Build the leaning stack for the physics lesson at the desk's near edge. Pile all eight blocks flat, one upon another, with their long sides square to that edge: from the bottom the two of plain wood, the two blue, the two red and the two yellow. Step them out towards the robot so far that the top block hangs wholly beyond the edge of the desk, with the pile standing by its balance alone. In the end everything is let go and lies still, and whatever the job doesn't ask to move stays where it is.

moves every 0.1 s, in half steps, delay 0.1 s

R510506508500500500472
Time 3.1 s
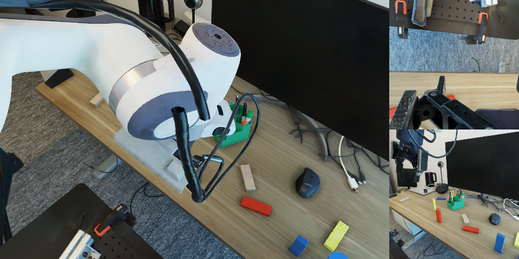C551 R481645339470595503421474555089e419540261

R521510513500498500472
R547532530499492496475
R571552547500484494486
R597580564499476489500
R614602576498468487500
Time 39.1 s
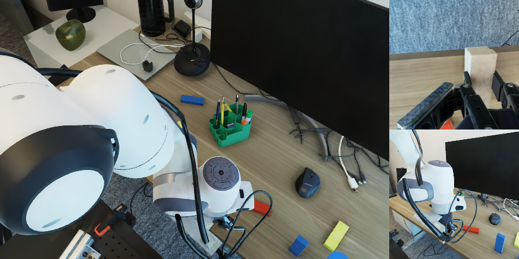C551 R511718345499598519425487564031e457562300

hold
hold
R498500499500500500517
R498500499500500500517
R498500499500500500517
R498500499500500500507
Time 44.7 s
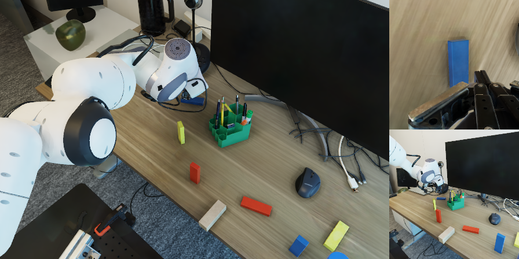C551 R496709466510588547519452586003e438614339

R506516506
R508512503
R506512502
R506512500
R505514497
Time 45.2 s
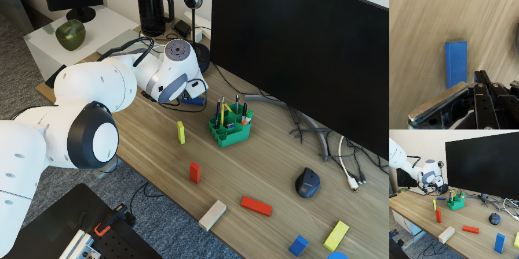C551 R496710467510588547519452586003e439617340

R506510500
R505504504
R501500504
R498496506
R497496503
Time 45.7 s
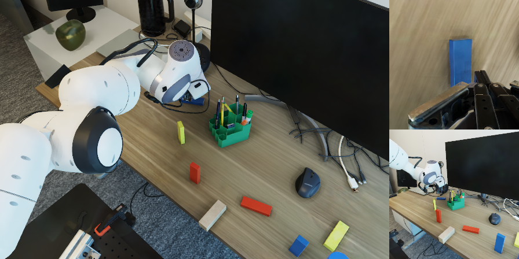C551 R497712467509589545519454587003e440620339

hold
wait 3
R502518501
R506536502
R505548504
R507554504
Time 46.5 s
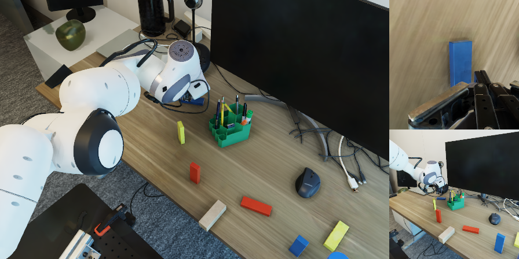C551 R497715467509589545519454587003e440622339

R507544504
R506532506
R504518506
R502518501
R501518498
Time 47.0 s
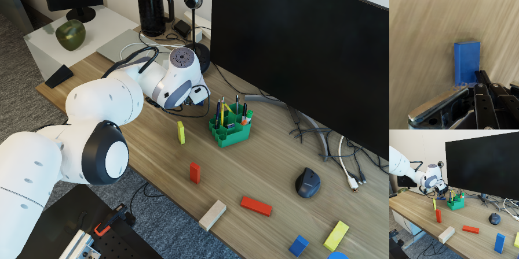C551 R498718468509588546519453586003e441629338

R501518496
R501518496
R500518494
R490518484
R482518473
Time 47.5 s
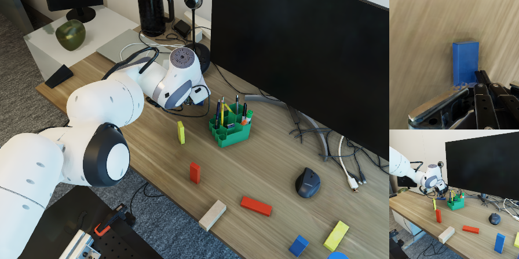C551 R498718468509588546519453586003e441629338

R472518463
R461518451
R452518442
R444518435494498504497
R437518429494498504514
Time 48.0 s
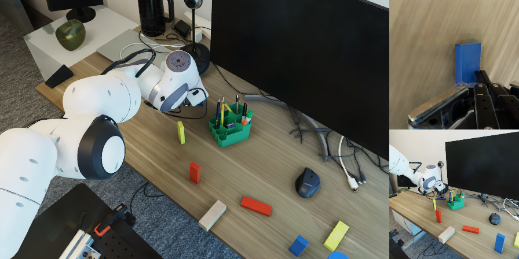C551 R496718467511587548519451585003e439623339

R436518426494498504500
R433518423492496506500
R431524416490496505490
R440524427492496504486
R454510447497498503490
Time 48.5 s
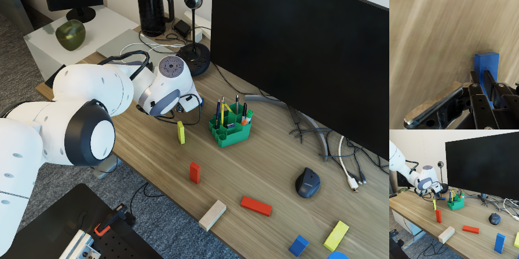C551 R491720460511588547519452585004e437613340

R464506456
R477494469
R480466472
R478444472
R479434474491500497497
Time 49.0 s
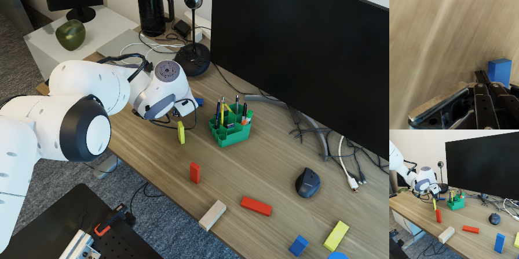C551 R487718458509588546519453586003e434608340

R485434474478500495514
R495446477463504492500
R504456480453508491500
R514478490455508489490
R520498498463508490486
